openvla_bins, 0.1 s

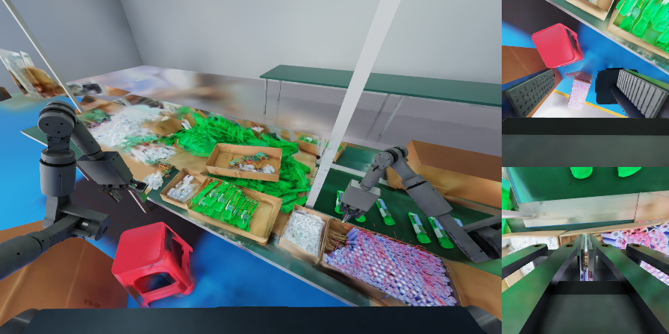R 407 219 735, 0 75 66, 86 34 -39, 4. L -416 116 598, 2 74 67, 100 0 -3, 81. Base. Camera 774, -1 -75 -66

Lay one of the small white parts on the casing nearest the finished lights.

146 123 139 126 123 123 0 128 128 128 128 128 128 255 128 128 128
